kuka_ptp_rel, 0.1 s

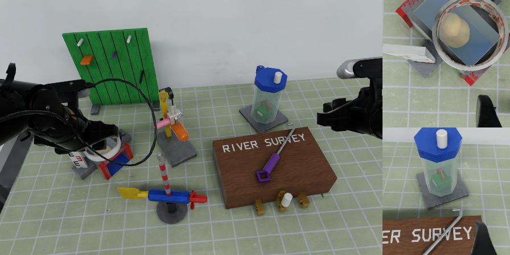R joints 17 77 -46 -47 13 52, 383 -229 212, 79 10 -60, 10 -99 -2, 38. L joints -9 88 -60 5 41 -18, 364 253 157, 41 -2 -91, 5 -100 4, 37. Camera 18 34 588, 66 3 -75, -1 -100 -5

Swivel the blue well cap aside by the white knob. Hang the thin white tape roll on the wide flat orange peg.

R: PTP_REL {A1 0.64, A2 2.94, A3 -2.92, A4 -1.45, A5 0.46, A6 1.78}
R: GRIP(38.1)
L: PTP_REL {A1 -0.21, A2 3.68, A3 -4.50, A4 -0.21, A5 2.73, A6 -0.07}
L: GRIP(35.6)
